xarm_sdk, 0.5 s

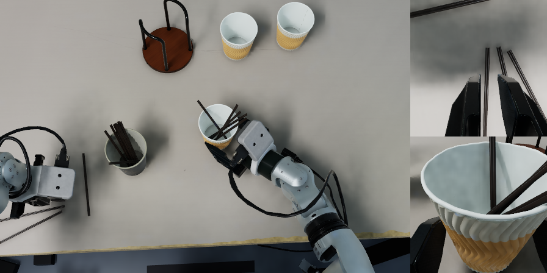R 379 -44 39, 60 76 -26, 79 -62 0, 62. L 257 267 31, -3 -18 -98, -100 3 2, 14. Camera 65 -18 939, 32 0 -95, 1 -100 0
right.set_servo_cartesian([379.2, -43.6, 39.3, -179.9, -75.1, 51.6])
right.set_gripper_position(643)
left.set_servo_cartesian([257.0, 266.8, 31.3, 178.7, -10.6, -91.5])
left.set_gripper_position(149)

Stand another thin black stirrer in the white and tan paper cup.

right.set_servo_cartesian([379.4, -43.8, 39.5, -179.9, -75.1, 51.6])
right.set_gripper_position(616)
left.set_servo_cartesian([257.7, 266.2, 14.7, 178.9, -10.5, -91.9])
left.set_gripper_position(133)
